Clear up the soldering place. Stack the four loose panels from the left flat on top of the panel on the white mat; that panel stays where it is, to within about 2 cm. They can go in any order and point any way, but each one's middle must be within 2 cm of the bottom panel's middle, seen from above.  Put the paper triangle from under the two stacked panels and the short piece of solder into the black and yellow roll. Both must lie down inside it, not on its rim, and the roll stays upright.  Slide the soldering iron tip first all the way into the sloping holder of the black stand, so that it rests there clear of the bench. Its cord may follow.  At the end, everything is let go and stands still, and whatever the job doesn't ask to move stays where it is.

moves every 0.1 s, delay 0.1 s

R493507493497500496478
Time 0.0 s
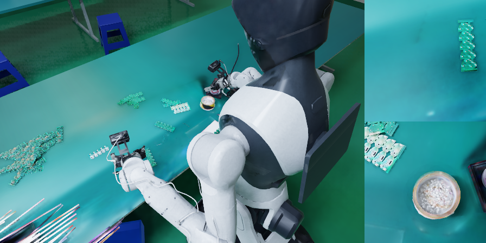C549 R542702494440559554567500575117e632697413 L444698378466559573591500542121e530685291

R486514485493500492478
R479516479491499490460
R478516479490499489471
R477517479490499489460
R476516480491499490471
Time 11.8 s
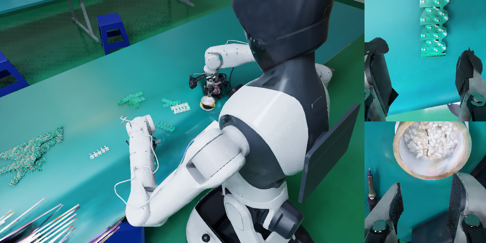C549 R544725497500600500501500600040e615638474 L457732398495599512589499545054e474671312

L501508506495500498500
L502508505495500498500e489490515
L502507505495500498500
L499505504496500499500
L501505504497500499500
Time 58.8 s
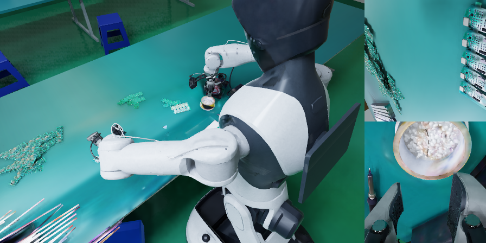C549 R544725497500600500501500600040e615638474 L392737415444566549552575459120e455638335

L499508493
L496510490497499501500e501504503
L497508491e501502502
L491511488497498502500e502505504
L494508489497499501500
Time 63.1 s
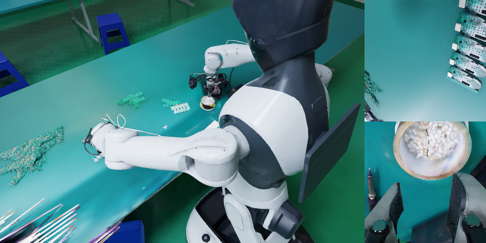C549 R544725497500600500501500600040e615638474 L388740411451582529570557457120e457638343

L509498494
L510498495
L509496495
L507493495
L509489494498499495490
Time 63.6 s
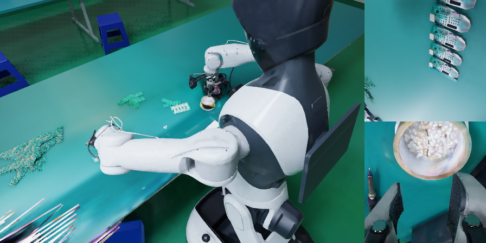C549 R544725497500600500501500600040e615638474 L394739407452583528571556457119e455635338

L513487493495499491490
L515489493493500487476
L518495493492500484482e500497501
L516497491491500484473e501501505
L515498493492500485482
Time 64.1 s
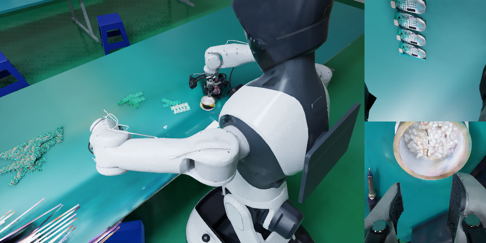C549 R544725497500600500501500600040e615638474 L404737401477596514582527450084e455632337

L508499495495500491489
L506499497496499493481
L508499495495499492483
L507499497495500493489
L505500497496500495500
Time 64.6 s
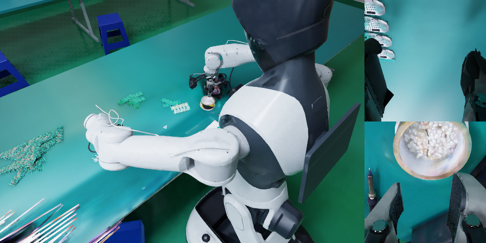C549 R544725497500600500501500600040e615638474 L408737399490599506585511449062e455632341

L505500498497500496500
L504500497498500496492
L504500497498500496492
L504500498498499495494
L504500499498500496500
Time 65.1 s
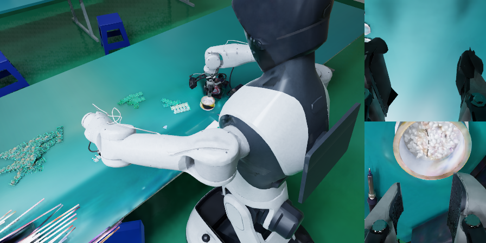C549 R544725497500600500501500600040e615638474 L411738397500600501586501448054e456633344

hold
Le501497504
Le500496504
L497498500
L498498501
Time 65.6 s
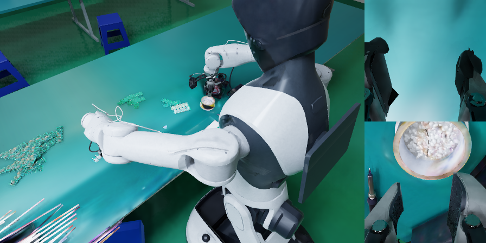C549 R544725497500600500501500600040e615638474 L412738397501600500585499448054e457634346

L498498501
L499499501
L499499501
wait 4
L489498506504500506510
L478496512507500512510
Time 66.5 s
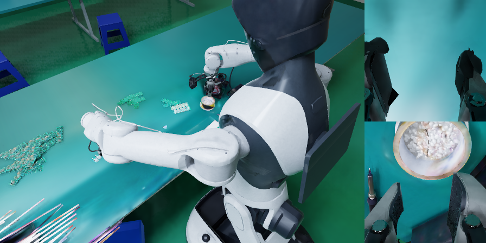C549 R544725497500600500501500600040e615638474 L408737399494600504585507448059e456633345

L473494515509500515518
L472494517510500516513
L472494516510500517520
L472494516510500517514
L472494516510500516520
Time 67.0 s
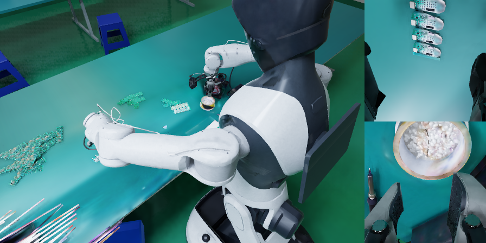C549 R544725497500600500501500600040e615638474 L394733408466592521579539453085e456632342

L472496515510500516513
L472498514510500516519
L474498514509500515513
L485501507505500509508
L487502506504500508512
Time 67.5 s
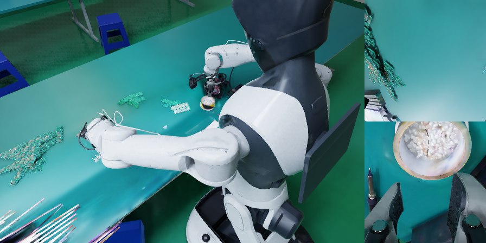C549 R544725497500600500501500600040e615638474 L381730416444575535565566462109e457636343

L484501507505500510511
L487503506505500508507e506518504
L494509502502500504500e506517503
L498513500
L501513500
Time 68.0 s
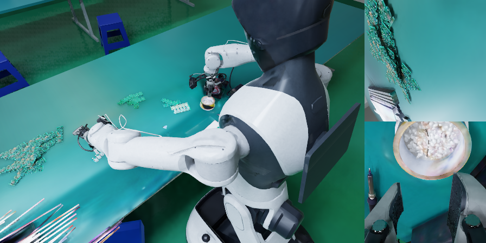C549 R544725497500600500501500600040e615638474 L375732419437566540557575466119e459643346

L500509499
L500508499
L500508499
L501507499
L501506498
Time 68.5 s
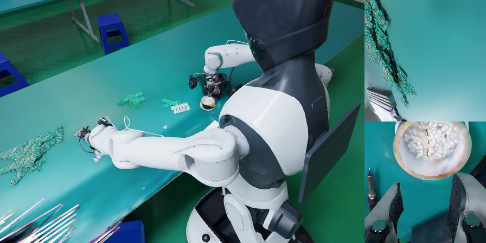C549 R544725497500600500501500600040e615638474 L375735419436566540557575466119e461646348

L501506499
L502507499
L502506499
L501504499
L501503499
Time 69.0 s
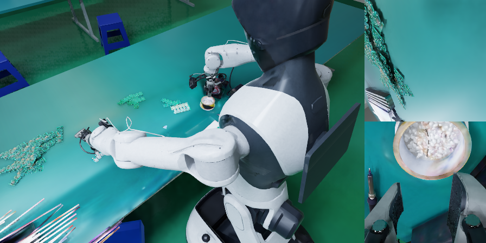C549 R544725497500600500501500600040e615638474 L375736419436566540557575466119e462648349

L501502499
L501502499
L501502499
L501502499
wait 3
L501501499499500499500
L501501499499500497500
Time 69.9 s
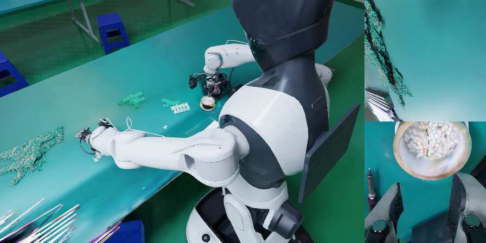C549 R544725497500600500501500600040e615638474 L375737419437567539557574465119e462648349

L501500499499500497500
L501499500499500498500
L502499500498500498500
L501500499498500498500
L501500499499500498500
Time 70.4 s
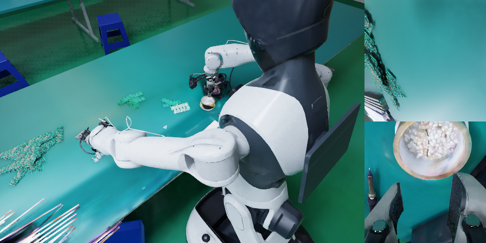C549 R544725497500600500501500600040e615638474 L377738418440571537561570463119e462647349

L502500499499500497500
L503500499498500497500
L502500499498500497500
L503500498498500497500
L503501498498500497500
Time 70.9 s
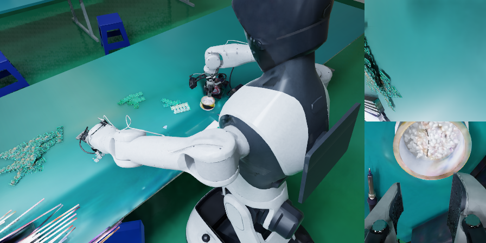C549 R544725497500600500501500600040e615638474 L378739417444575535565566461119e462646350

L504501498498500497500
L504501498498500497500
L505502497498500496500
L505502497497500496500
L505503497497500496500
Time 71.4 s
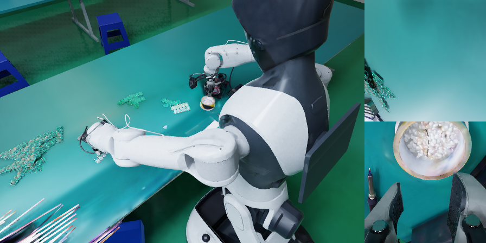C549 R544725497500600500501500600040e615638474 L380740415449580532569560459119e461645350

L505502497497500496500
L507503496497500496500
L507503496497500496500
L508504496497501495500
L509504495497500495500
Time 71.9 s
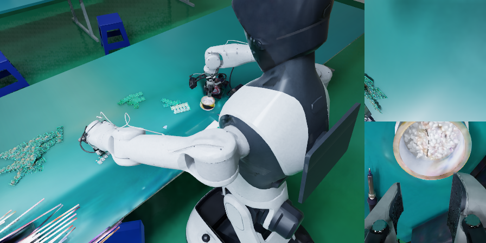C549 R544725497500600500501500600040e615638474 L383741414455585528573553457119e461644350

L509504495497500495500
L510505495497501495500
L510505495497501495500
L510505494497500495500
L507504496497500496500
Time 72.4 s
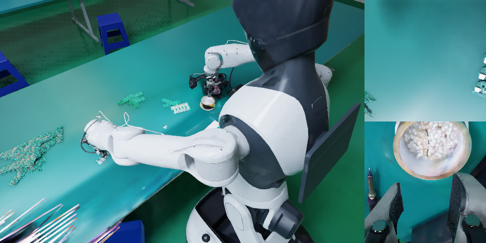C549 R544725497500600500501500600040e615638474 L386742412461589525576546455119e461644350

L507504496498500497500
L507503497498500497500
L508503496498501497500
L505503497
L505503497498500498500
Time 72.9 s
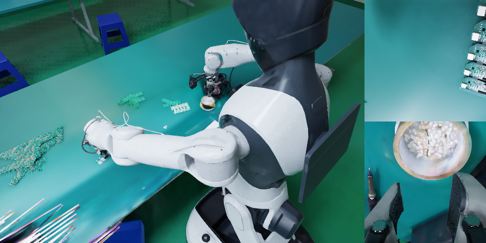C549 R544725497500600500501500600040e615638474 L389743410465591522578542454119e461643350

L506504496497500497500
L506503496498501497500
L504502498
L503502499
hold
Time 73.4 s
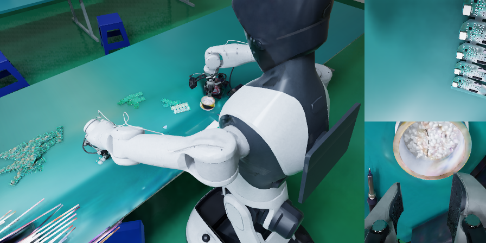C549 R544725497500600500501500600040e615638474 L390744410468592521579539452119e460643350

hold
hold
L500495499
L500489499
L500486501501498499500
L503487503503496497500
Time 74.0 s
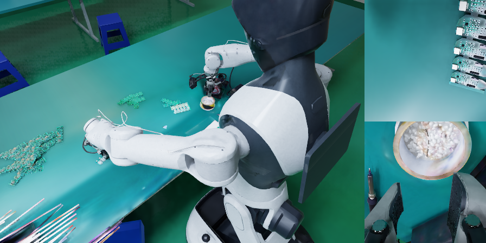C549 R544725497500600500501500600040e615638474 L391741409469593521581537454119e459641348

L509493505506493492500
L512497506509490489500
L513500506509488489500
L514503504509488488500
L515503505509488488500
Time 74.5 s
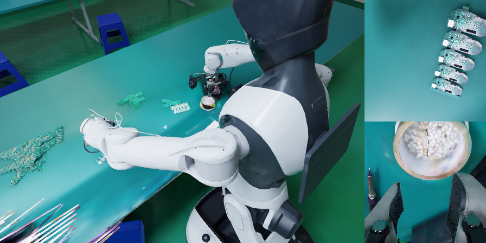C549 R544725497500600500501500600040e615638474 L399740412483594531594525475119e458641344

L514503504509488488500
L514502505509488488500
L514503504508489489500
L508502502505494493500
L506502501505495494500
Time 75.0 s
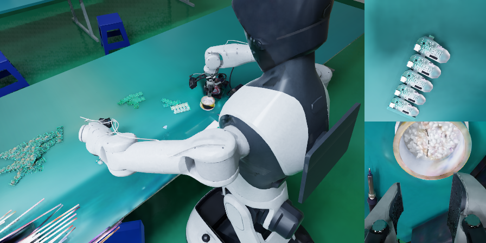C549 R544725497500600500501500600040e615638474 L405741414493591540599510493119e458643341

L507501503505493494500
L506501502504493494500
L506501502504495495500
L503503501503497497500
L502505500502498498500
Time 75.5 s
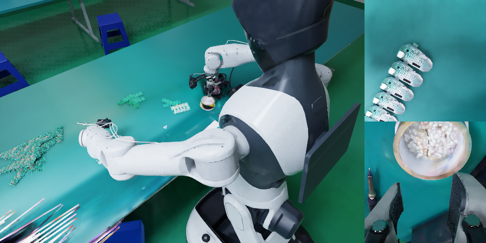C549 R544725497500600500501500600040e615638474 L408742416497588547600501503119e458645339

L502505501
L502505501501499498500
L501502501
hold
hold
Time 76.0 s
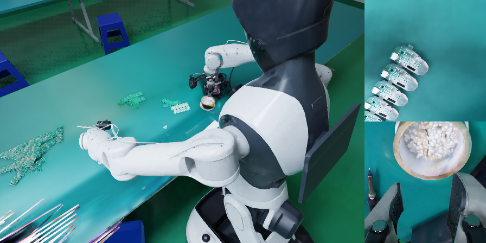C549 R544725497500600500501500600040e615638474 L408744416499588547600499504119e459647340

hold
L500504501500499500500
L500508501500498500500
L501510501
L500508500
L500505500
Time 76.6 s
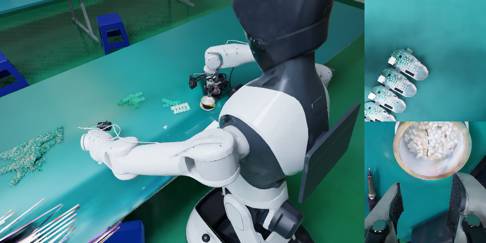C549 R544725497500600500501500600040e615638474 L408747416498588548600499506119e460648341

L500505499
L500505499
L500505499
L500504500
L500504500
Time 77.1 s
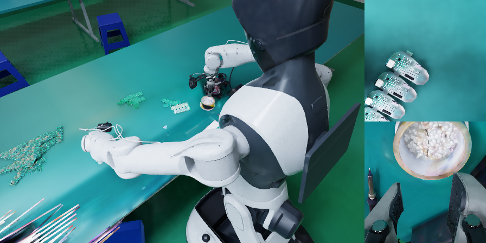C549 R544725497500600500501500600040e615638474 L408749416498588548600499506119e461650343

L500503499
L500503499
L500503499
L501502499
L502502498
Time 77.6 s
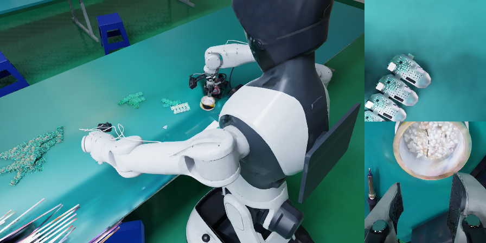C549 R544725497500600500501500600040e615638474 L408749417498588548600499507120e462651344

L502502498
L501502498
L501502498
L501502498
L501502498
L501502498
L501502499
L501502499
L501502498
L501502498
L501502498
L503501496499503500500
L506501493499507500500
L508501491500510500500
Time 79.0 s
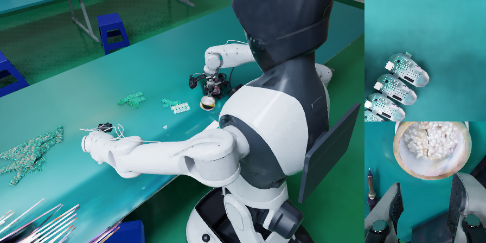C549 R544725497500600500501500600040e615638474 L409749415500588548600499502121e461650343

L509501490500510500500
L510501490499511500500
L510501489499511500500
L510501489500511500500
L510501489500511499500
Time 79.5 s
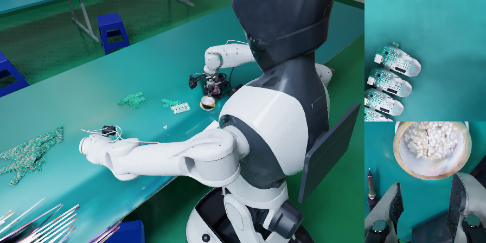C549 R544725497500600500501500600040e615638474 L413750411508588547598500483121e460649340

L510500489499511499500
L510501488499511500500
L510501488500510500500
L510501489500510499500
L510500489499510499500
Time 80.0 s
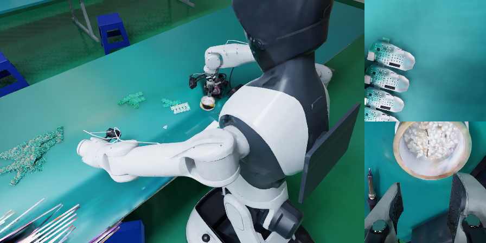C549 R544725497500600500501500600040e615638474 L418750405517588545593500464121e459647338

L509501489499509500500
L510501489499509500500
L509501490499509500500
L507500493500506499500
L506500494500504499500
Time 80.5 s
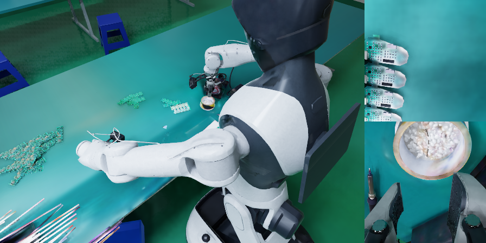C549 R544725497500600500501500600040e615638474 L421750401523588542587500451121e458646337

L506500494499505499500
L505501494499505500500
L504501496500503500500
L505500496500503499500e499494504
L505500495500504499500e499493505
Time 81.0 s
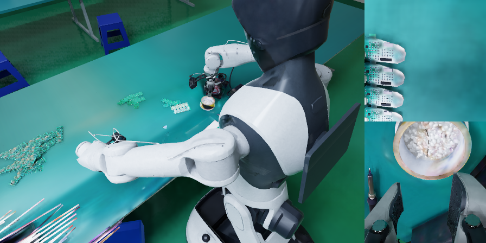C549 R544725497500600500501500600040e615638474 L423750399526587541585500447121e458645337

L503501494499505501500
L502501496499503501500
L502501498
L502500499
hold
